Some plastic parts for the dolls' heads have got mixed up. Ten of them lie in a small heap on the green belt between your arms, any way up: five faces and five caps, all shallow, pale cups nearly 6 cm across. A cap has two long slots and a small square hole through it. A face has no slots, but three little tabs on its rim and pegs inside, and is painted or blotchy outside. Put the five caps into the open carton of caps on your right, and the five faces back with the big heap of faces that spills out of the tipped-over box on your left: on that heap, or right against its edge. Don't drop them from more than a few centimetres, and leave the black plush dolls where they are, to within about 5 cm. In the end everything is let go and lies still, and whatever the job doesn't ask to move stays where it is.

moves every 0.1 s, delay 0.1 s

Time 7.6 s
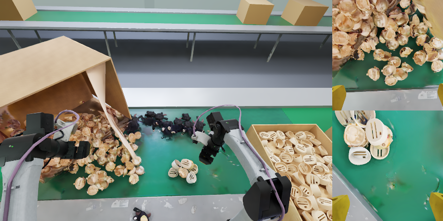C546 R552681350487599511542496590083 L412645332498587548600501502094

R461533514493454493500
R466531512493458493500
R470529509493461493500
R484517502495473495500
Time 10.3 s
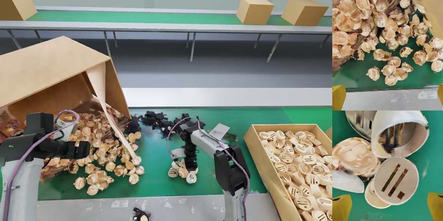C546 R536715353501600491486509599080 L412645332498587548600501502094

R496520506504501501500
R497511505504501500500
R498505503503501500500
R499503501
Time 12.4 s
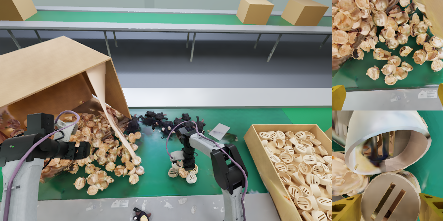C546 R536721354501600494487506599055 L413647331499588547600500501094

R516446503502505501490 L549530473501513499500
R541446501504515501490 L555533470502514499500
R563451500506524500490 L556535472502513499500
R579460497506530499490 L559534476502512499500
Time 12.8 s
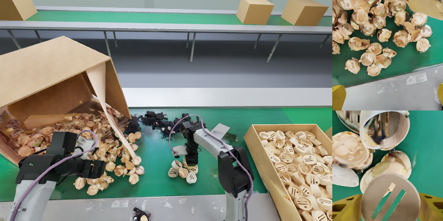C546 R541707356500600498494502600055 L431660319509591541598498482094

R584467494505532498490 L561532480501510499500
R581471494505532499490 L567522487502509498500
R579472495506531499490 L571515493502508497500
R579471495507531499490 L576507502502507496500
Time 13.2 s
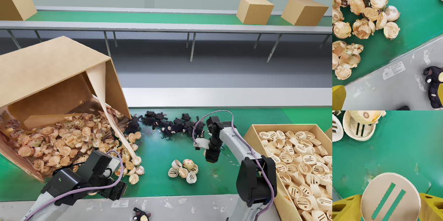C546 R568697356501600505529495596055 L453671309518592534591498459094

R578471495507531499490 L579505508501506496500
R578470496507531499490 L580504520501504496500
R579467500508531499490 L582502530502503494500
R579466502510531499490 L579507541502500494492
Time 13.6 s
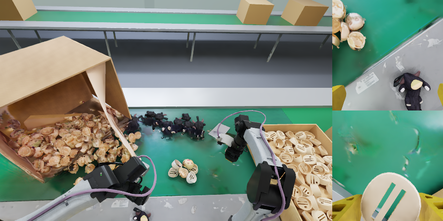C546 R594689354504599510560490579055 L477677309520594527585496448094

R580470502509531499490 L575514547501499495492
R580481501507531500490 L572519550500499495490
R581489501506531501490 L571521550500499495494
R581495501506532502490 L570522550499500495491
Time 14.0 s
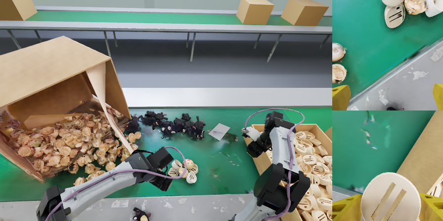C546 R621679354512598517583481553055 L499685323520595524585495448083

R582496502507532502490 L570522550498500496494
R581498503508531501490 L567524550498500497492
R579500503509531501490 L562526548497500498495
R565502503508526502490 L546524537496500500495
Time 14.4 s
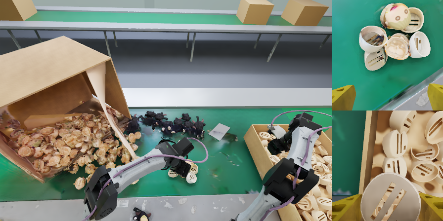C546 R648677355519596519595477521055 L523694340523594523585492448073

R554503503507522502490 L534521528495500501500
R530503502504514503490 L514513512495500502500
R513503502503507503490 L502507503496500503500
R502504501501503503490 L494505496496500503500
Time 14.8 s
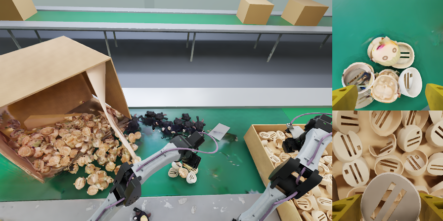C546 R665678355524595520597476498055 L535700350525594522585490448069

R501503502 L496503498
R502502503 L499503500
R503502504 L499502501
R504502504 L499502501
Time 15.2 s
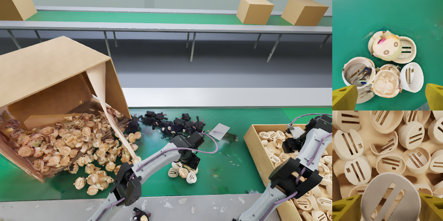C546 R665678354522596519598478497055 L534700349523595520585490448069

R503503503 L500502502
R503502502 L500504501
L501503501
L500502500
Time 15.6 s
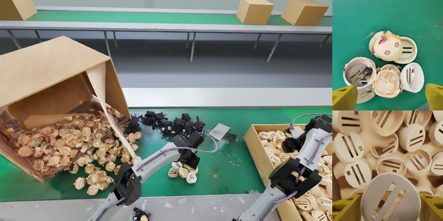C546 R665679355521596520598479497055 L534700349523595519585490449069

hold
hold
hold
R502514502 L502506506502513499500
R503527503 L503513512503525498500
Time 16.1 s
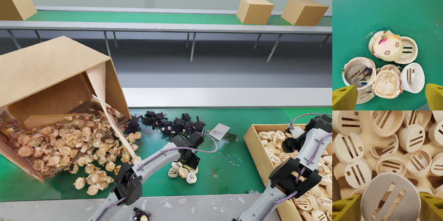C546 R665679356521596520598479497055 L534701349523596519585490448069

R502536502 L506522517504532497508
R504527503502500497490 L507528519505535497508
R506510506505500494490 L512537513503527498500
R507499506506500493490 L516540506502519499500
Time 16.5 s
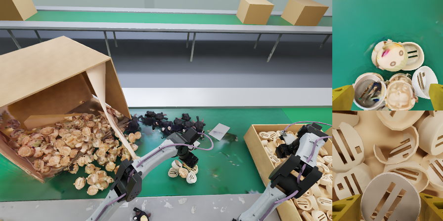C546 R665695355517597515599484498055 L534705355529594515569490429076

R505491504506500494490 L520538503502511498500
R502490502504500496490 L522532504502507497500
R499490499502500497490 L523525505503504496500
R498490498 L523521504503503496500
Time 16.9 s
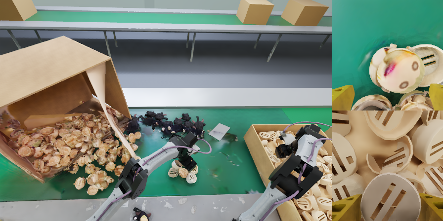C546 R667696357521596520598480497055 L535720357529595511562490422076

R497491497 L518512501502503496500
R497490496 L514505499502503497500
R497491496 L511498499502502497500
R498491497 L511496499502502497500
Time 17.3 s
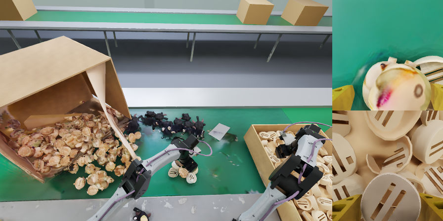C546 R666696357521596520598479497055 L538725358530595511561490422077

R499493498 L510496498502502497500
R500496499 L510497498502502497500
L508498497501502498500
R500502499 L505499497
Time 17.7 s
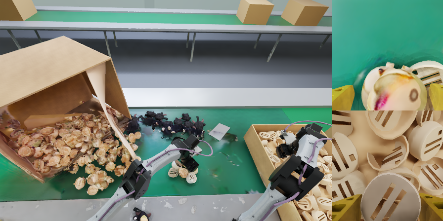C546 R666693357522595521597478496055 L540724358532594513561490421077

R500502499 L502500498
R500502499
hold
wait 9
R500501500500500501518 L499501500500500501460
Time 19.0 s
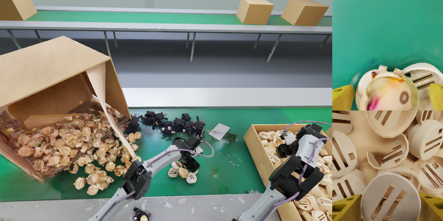C546 R666693356523595520597478496055 L541724357533594512559490420077

R500501500500500501518 L499501500500500501460
R500501501500500501516 L499501500500500501465
L495506497498500502472
R501500502 L496505498499500502473
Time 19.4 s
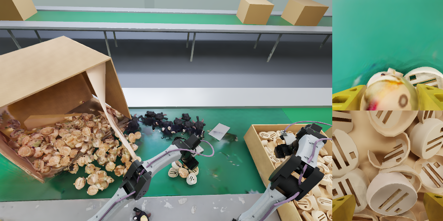C546 R666694356522596520598478497072 L542723358534593513559490420050

R501500502 L496504498499500502473
R497488502 L492492495
R492477501 L487479494
R474469497499493500500 L479466489
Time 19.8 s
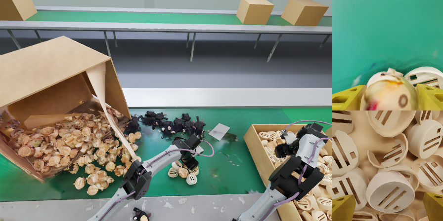C546 R666691356523595520597478496072 L542723358534593513559490420050

R455468493498485499500 L473453485
R429478487496474499500 L462446476502499501490
R416479485497466496500 L456441471505499500490
R414483486499461494500 L449445465508499499490
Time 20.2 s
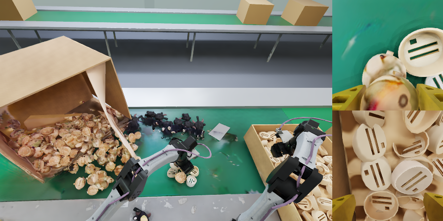C546 R652686353518596519597480510072 L530720348525597506560490420050

R419489490501459493500 L450450465511499498490
R422497491501459493500 L449459463512499498490
R422502491501459494500 L448464463512498499490
R422506489501459494500 L449467461511499499490
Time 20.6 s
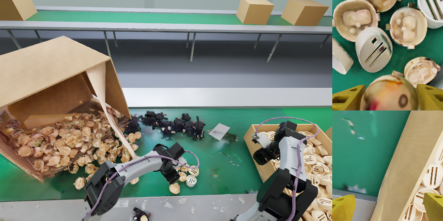C546 R624684347513597522585478547072 L509711332519598507560494421050

R422508488501459494500 L449468460511498500490
R422511487501459495500 L444470462510498501490
R423513486500460495500 L439474465510497502490
R424515486500461495500 L430479475508487500490
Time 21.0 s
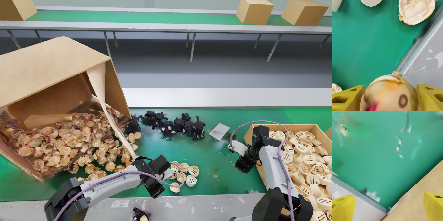C546 R598687342506597525557476579072 L491704316516598512559501420050

R424516485499461495500 L422483482507478499490
R425516483499462494505 L417488497506470498490
R427516483500463494505 L415491507505466498490
R429516483500465494500 L417494519504465498490
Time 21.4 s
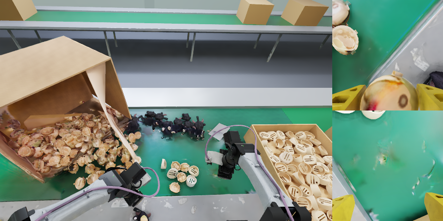C546 R571692337499597523517478596075 L466701310513597519574504433050

R431516484500466495500 L419497525504466498490
R444514487500472496500 L426499536504469498490
R456515490499478496500 L433500542504472497490
R478512494500487496500 L440500551505474496490
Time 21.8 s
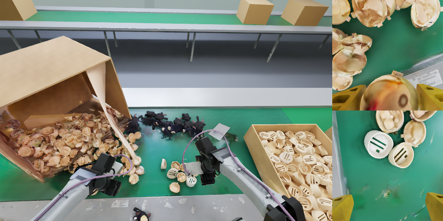C546 R547696332494598520481479596076 L438702318503597523595504470050

R492507498501493497500 L443497560508474496490
R500503501502497498500 L445491568511475497490
R502503500 L444489569512474498490
R502503500 L452488560512477499490
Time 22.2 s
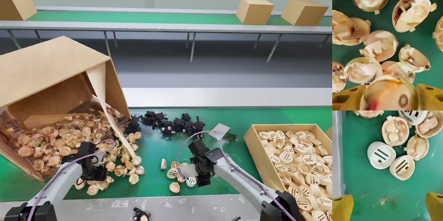C546 R543697331494598519474480594076 L418706332499598520600501501050

R502503499 L459488550511480499490
R502503498 L476487532509487500490
R501503498 L487487521508492500490
R500501498 L495487512507496500490
